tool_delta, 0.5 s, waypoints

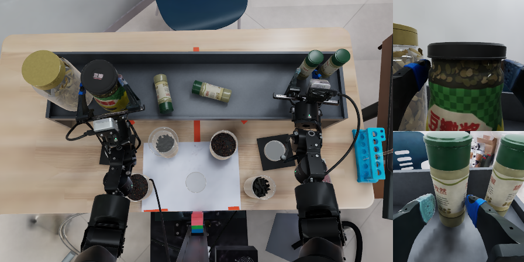R 287 682 304, 13 11 99, 99 -3 -13, 35. L -229 598 246, -17 -50 85, 98 1 20, 79. Camera 848, -1 98 20, 100 1 0

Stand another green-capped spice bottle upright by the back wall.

R492502508498503503485 L494501501501500498485
